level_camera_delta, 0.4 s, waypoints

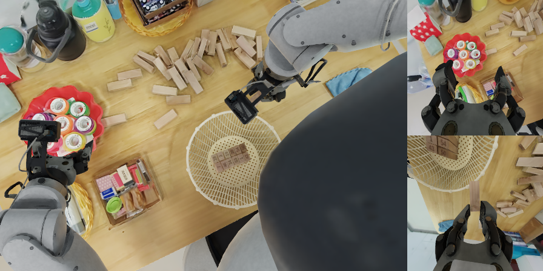R 137 809 255, -11 99 -12, -62 2 79, 21. L -298 767 128, -6 69 72, 99 10 -1, 87. Camera 946, 0 98 19, 100 0 0

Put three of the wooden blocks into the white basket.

R514510439513505484479 L547532523483528505475
